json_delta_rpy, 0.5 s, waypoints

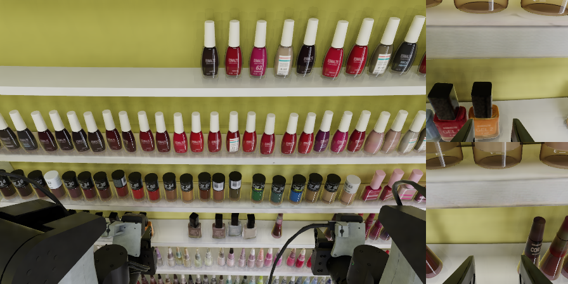R 441 -250 -58, 97 2 -26, 2 -100 0, 34. L 441 161 -67, 97 -4 -25, -4 -100 0, 29. Camera 66 -16 503, 77 3 -63, 2 -100 -1

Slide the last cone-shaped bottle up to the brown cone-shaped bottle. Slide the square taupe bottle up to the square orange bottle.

{"right": {"position": {"x": 0.7, "y": 50.3, "z": -10.1}, "rotation": {"roll": -0.4, "pitch": -0.6, "yaw": 0.6}, "grip": 0.36}, "left": {"position": {"x": -0.5, "y": -48.5, "z": -9.2}, "rotation": {"roll": -0.3, "pitch": -2.5, "yaw": -1.3}, "grip": 0.43}}
